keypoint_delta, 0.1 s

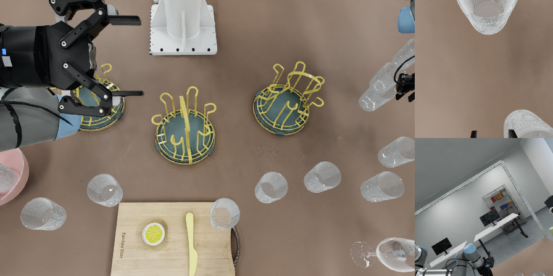R -66 276 235, 100 0 5, 5 52 -85, 88. L 696 700 480, 6 100 -2, -98 6 21, 37. Camera 815, 6 91 41, 100 -7 0

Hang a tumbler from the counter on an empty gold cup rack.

R500500500 L495486504505499498496500500
